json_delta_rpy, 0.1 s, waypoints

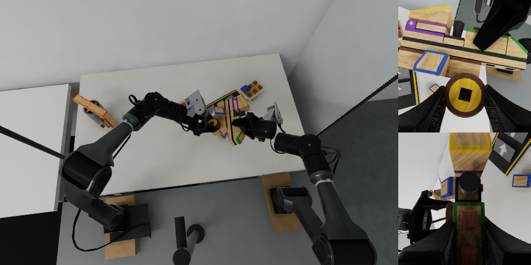R 242 -152 212, 44 73 -52, -28 -44 -85, 31. L 261 -60 206, -12 -81 -58, -93 -11 35, 51. Camera -46 -5 908, 37 -2 -93, -9 -100 -2

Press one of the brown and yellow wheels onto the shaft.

{"right": {"position": {"x": 6.5, "y": 1.8, "z": 25.0}, "rotation": {"roll": 2.6, "pitch": -2.5, "yaw": -0.8}, "grip": 0.00}, "left": {"position": {"x": -9.5, "y": -0.7, "z": -22.6}, "rotation": {"roll": -0.6, "pitch": 3.3, "yaw": -0.9}, "grip": 0.10}}
